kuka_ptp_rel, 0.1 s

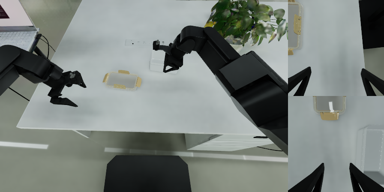R joints -48 13 38 -56 -38 60 75, 634 -74 136, 6 33 -94, 99 -15 1, 45. L joints 35 -49 -37 77 27 -85 -34, 482 298 129, -6 -42 -91, -99 15 0, 90. Torso joints 40. Base. Camera 221 27 593, 49 0 -87, 1 -100 0

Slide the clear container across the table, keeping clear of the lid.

R: GRIP(44.7)
L: GRIP(90.3)
SET_base({forward 4.8, left -0.7, turn_left -0.01})
